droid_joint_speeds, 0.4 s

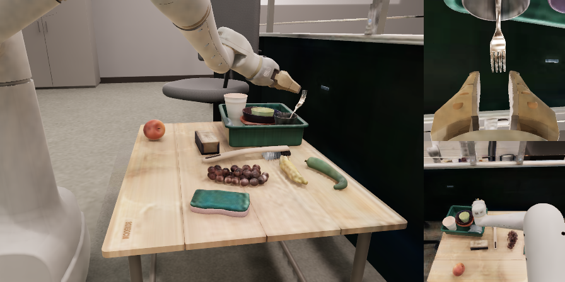R joints -1 60 56 78 -123 50 -84, 825 62 189, 89 12 -44, -14 99 0, 37. Camera 350 -874 361, 20 92 -33, 98 -22 0

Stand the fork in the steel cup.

[-0.23, -0.37, 0.25, 0.48, 0.19, 0.20, 0.06, 0.50]
